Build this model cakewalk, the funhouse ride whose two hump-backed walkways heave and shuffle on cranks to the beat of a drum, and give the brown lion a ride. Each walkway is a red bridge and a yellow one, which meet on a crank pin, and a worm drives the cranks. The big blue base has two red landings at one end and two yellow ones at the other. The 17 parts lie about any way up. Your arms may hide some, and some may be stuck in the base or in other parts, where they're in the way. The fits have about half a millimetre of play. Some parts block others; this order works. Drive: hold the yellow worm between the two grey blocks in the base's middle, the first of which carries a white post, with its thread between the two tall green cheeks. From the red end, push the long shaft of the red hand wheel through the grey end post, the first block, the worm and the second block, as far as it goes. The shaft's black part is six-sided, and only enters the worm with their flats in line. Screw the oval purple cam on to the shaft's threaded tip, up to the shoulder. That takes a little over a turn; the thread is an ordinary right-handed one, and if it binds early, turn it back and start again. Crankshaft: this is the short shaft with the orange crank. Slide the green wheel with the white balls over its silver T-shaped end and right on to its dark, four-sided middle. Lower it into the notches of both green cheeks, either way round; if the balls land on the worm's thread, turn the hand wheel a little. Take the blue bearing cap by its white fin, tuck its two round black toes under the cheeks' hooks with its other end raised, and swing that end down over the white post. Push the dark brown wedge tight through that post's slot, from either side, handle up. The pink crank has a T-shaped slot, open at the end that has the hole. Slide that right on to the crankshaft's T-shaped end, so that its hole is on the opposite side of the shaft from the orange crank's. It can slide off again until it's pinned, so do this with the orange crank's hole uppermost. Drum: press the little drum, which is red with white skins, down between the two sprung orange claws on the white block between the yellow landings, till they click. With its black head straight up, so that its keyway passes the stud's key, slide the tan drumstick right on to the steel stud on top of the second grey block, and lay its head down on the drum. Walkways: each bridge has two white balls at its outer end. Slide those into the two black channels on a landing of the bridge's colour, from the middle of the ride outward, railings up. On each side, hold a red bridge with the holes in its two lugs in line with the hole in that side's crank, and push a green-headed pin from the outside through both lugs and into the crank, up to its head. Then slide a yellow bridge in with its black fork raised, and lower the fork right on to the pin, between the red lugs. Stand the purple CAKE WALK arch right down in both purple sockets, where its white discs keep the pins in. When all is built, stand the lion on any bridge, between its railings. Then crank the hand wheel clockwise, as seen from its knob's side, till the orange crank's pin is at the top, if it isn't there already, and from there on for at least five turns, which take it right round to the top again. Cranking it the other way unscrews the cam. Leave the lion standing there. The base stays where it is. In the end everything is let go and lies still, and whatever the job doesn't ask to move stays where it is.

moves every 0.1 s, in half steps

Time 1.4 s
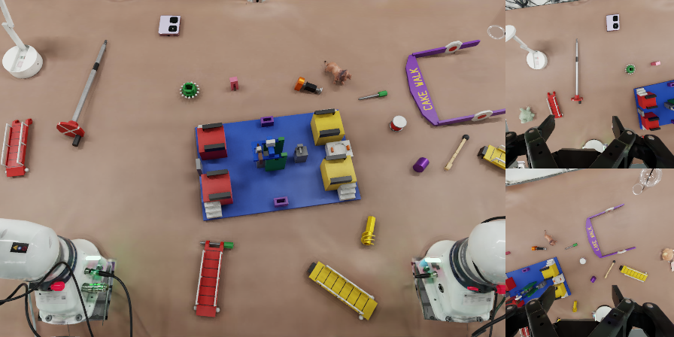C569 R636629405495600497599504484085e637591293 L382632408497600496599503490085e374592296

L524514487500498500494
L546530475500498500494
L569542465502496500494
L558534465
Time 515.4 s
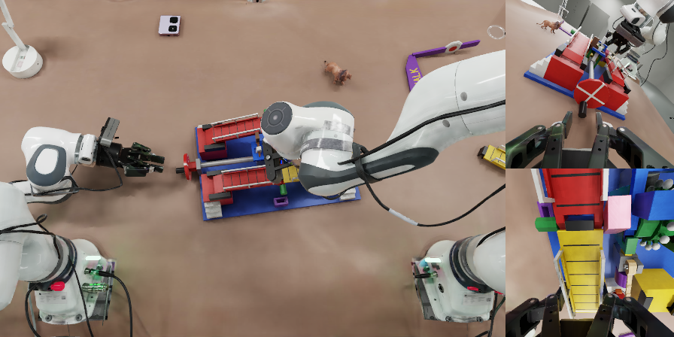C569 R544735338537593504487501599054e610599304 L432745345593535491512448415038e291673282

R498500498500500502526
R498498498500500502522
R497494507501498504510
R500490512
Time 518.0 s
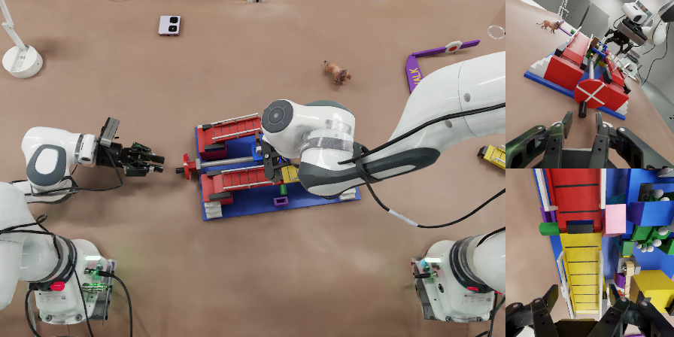C569 R542733337534594504487501599078e611598302 L432745345593535492512448415038e291673282

R496394499
R521386504501506496500
R544388508501512494500
R573424511501516494500
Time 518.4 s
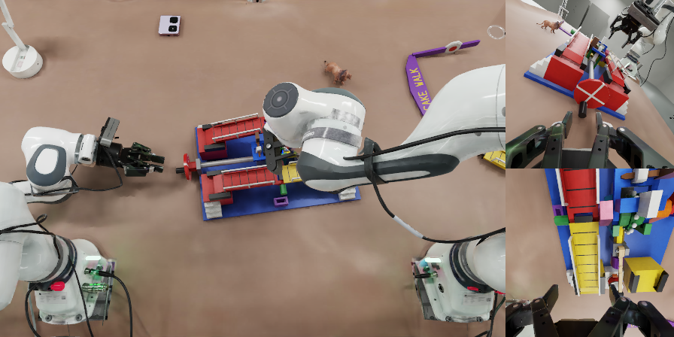C569 R544718337535594503490501600078e615594292 L432745345593535492512448415038e291673282

R592456511499516494500
R606484511499518492500
R589498506499514494500
R589500506499512494500
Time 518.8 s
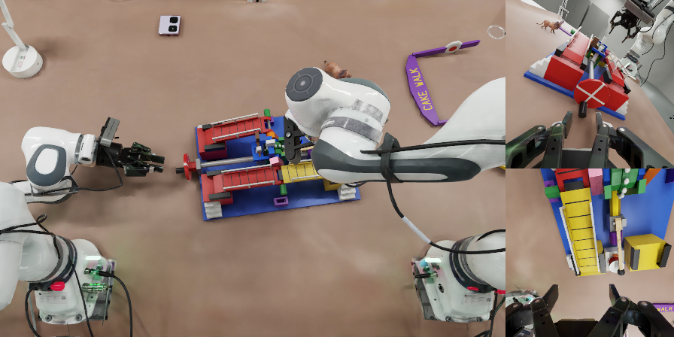C569 R556714339537593499498502600078e620591283 L432745345593535491512448415038e291673282

R589498506499512496500
R595496509499512496500
R577496508502510498500
R579494508502510500500
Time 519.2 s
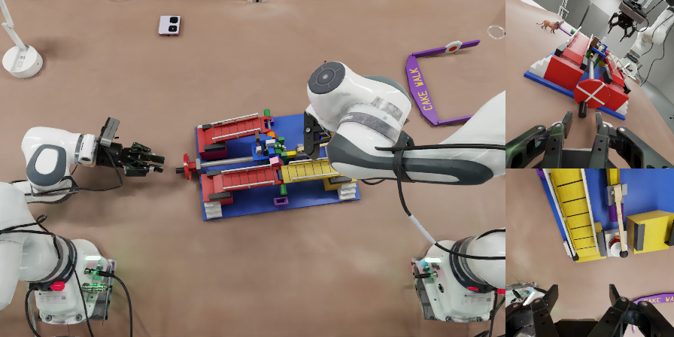C569 R568714340539592496504503600078e622590276 L432745345593535491512448415038e291673282

R583496507502510500500
R593496509502510500500
R575498508502508500500
R577498508502508500500
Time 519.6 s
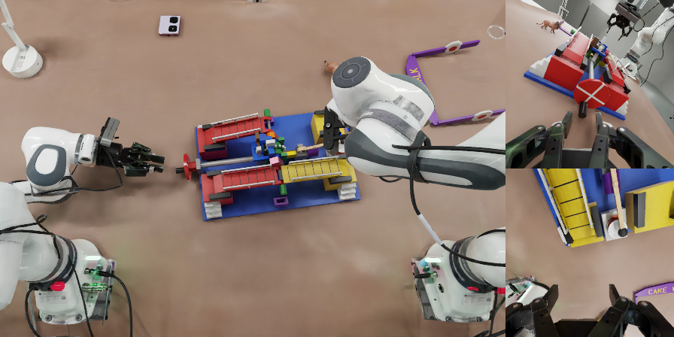C569 R580714341540592494509502600078e625590270 L432745345593535491512448415038e291673282

R579498508502508500500
R589498508502508500500
R571498507502506502500
R574498506502506502500
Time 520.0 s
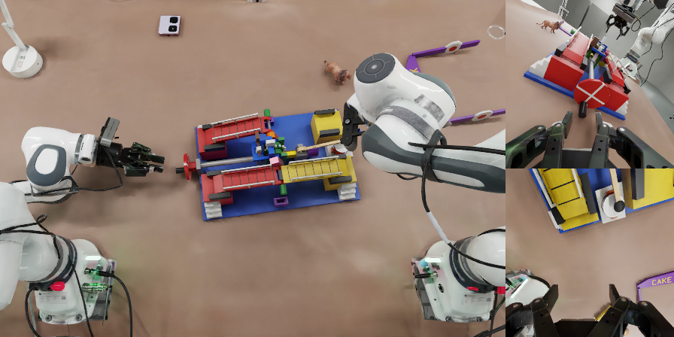C569 R592714343540591493513502599078e627590265 L432745345593535491512448415038e291673282

R580498505502508500500
R591498507500508500500
R572498507500506500500
R575500508502506500500
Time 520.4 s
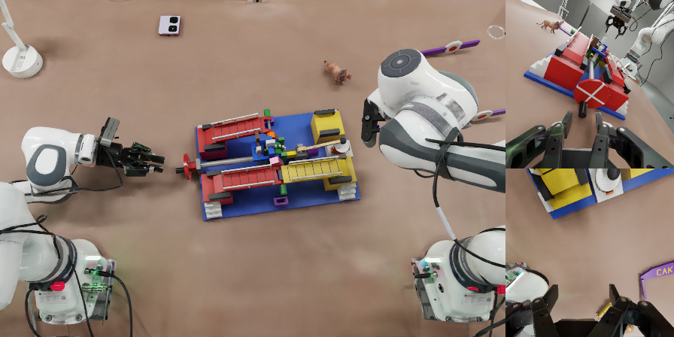C569 R603715343540591490518503598078e628591260 L432745345593535491512448415038e291673282

R579500510502506498500
R594500511502506498500
R578498512
R584498515503504495500
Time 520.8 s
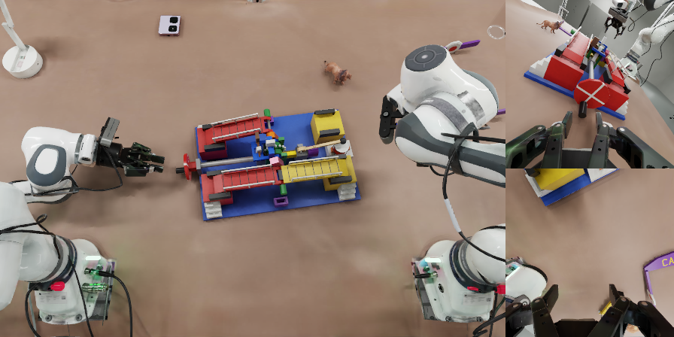C569 R614715344538591487522504597078e629591257 L432745345593535491512448415038e291673282

R588498516505504493500
R601500518505504493500
R582500513503502495500e513500492
R586500512503504495500e513500495
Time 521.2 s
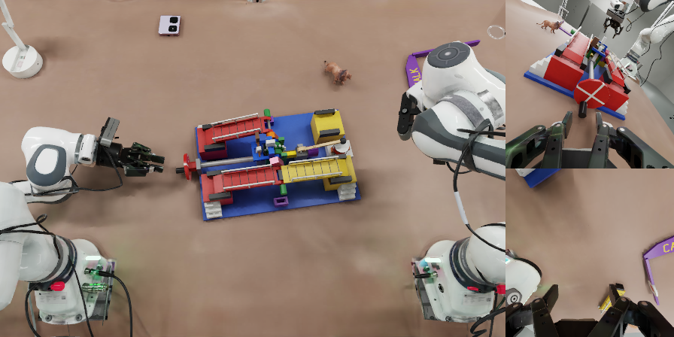C569 R625716345539591486527503596078e629591256 L432745345593535491512448415038e291673282

R588500512503504493500
R598502514503504493500
R579502511501502494500
R584504513501502494500
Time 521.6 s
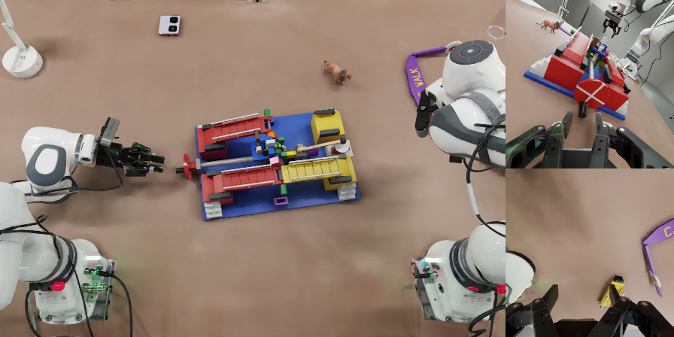C569 R637717346539591485530503595078e630591256 L432745345593535491512448415038e291673282

R590504514501504494500
R600508514501506494500
R581506511501504494500
R581512511499504494500
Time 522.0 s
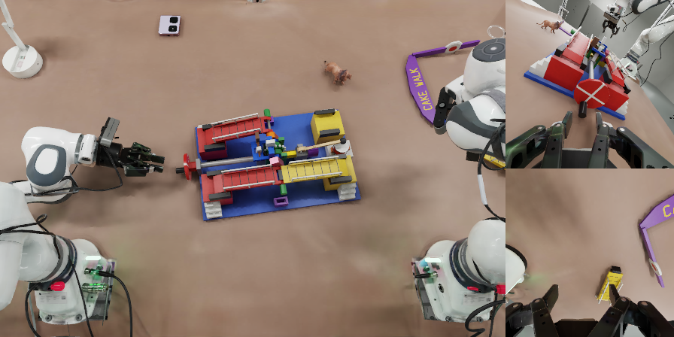C569 R648718348539591484534502594078e630591257 L432745345593535491512448415038e291673282

R586514512499504494500
R596520514499506494500
R578520514497504494500
R580528513495506495500
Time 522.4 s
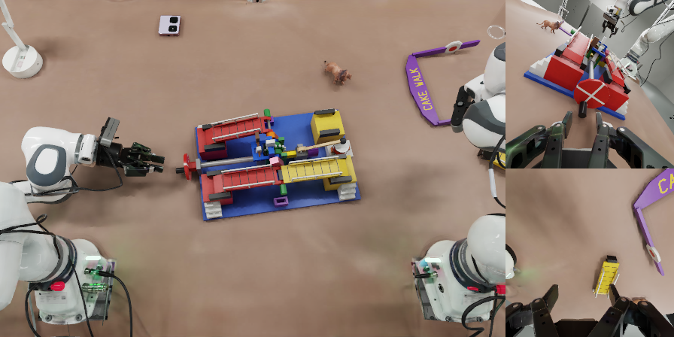C569 R660718348540590484538499592078e629591258 L432745345593535491512448415038e291673282

R583534517495506495500
R595540519493508495500
R577534518493506495500
R579540520493508495500
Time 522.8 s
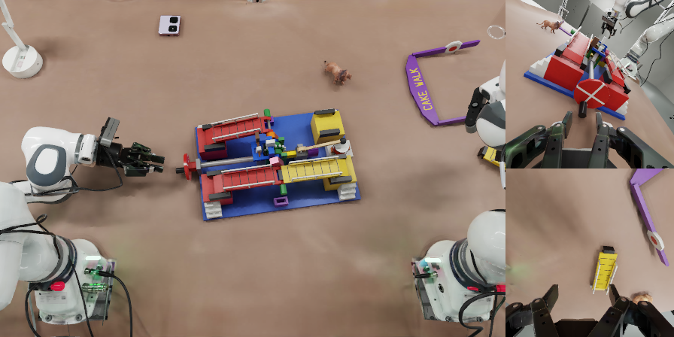C569 R671722348540590483542499591078e630590264 L432745345593535491512448415038e291673282

R584542525493510495500
R595546527493512495500
R578542526493512495500
R574550525495512495500
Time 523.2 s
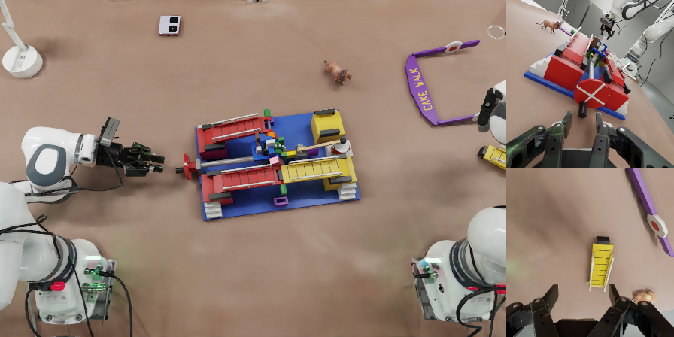C569 R681726349539590480546500589078e633589272 L432745345593535491512448415038e291673282

R566554526495512493500
R563554523495512493500
R559552521495512493500
R555548520495510493500
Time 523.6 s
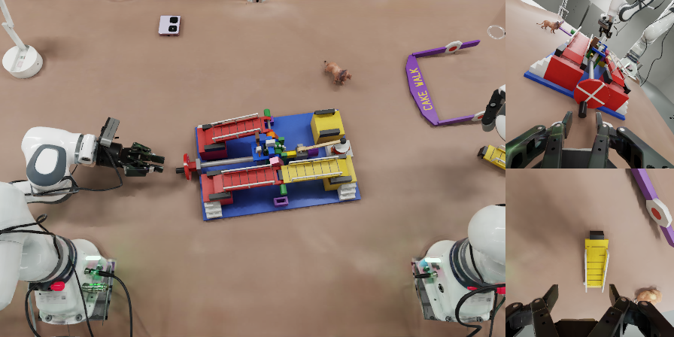C569 R687731350539589478551500586078e637589281 L432745345593535491512448415038e291673282

R548542519495508495500
R542540517495506495500
R537536513497504494500
R533536512497502494500
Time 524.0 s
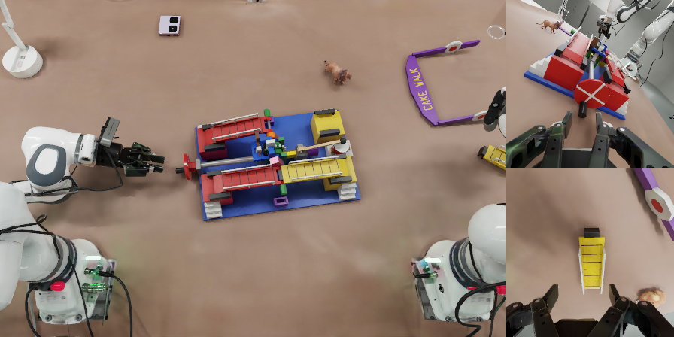C569 R690734351538589476553500585078e640590286 L432745345593535491512448415038e291673282

R530536509497502494500
R530536509497502494500
R528534509497502494500
R526530509495500495500
